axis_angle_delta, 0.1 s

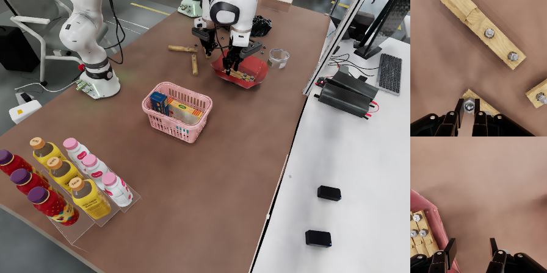R 598 -249 180, -1 0 -100, -37 -93 1, 50. L 346 28 39, 2 2 -100, -96 27 -2, 19. Camera 847 -1137 852, -22 55 -80, 89 45 6

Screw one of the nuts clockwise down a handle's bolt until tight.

right position: 0.0 0.0 0.0; rotation: -0.67 -0.62 -0.41 0.1; gripper: 5.0
left position: -0.7 1.0 -1.0; rotation: 0.03 0.04 -1.00 31.6; gripper: 0.0
